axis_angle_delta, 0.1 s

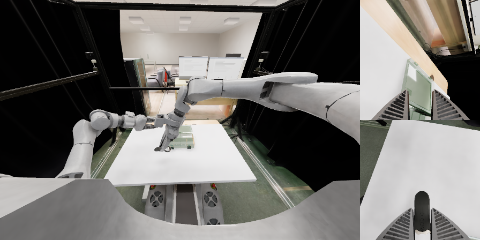R 165 134 92, -8 42 -91, 97 23 2, 27. L 359 195 125, 60 -63 -50, 23 -47 86, 36. Base. Camera -238 27 548, 84 0 -55, 0 -100 0

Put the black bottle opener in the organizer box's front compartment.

right position: 2.7 -3.2 0.3; rotation: 0.78 0.19 -0.60 4.3; gripper: 2.0
left position: 0.0 0.0 0.0; rotation: 0.16 -0.97 -0.20 0.1; gripper: 3.7
base: 0.0 0.0 0.0
